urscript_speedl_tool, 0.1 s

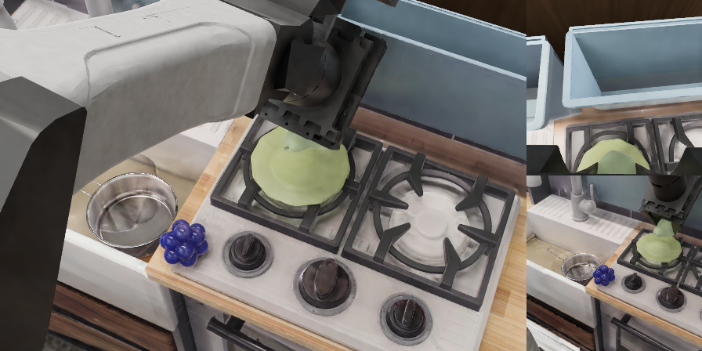R 47 534 400, 32 79 53, 86 0 -51, 36. Camera 606, 0 84 54, 100 0 0

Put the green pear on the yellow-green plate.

speedl(in_tool([-0.021, -0.002, 0.029, -0.01, -0.03, 0.01]), a=5)
rq_move(149)
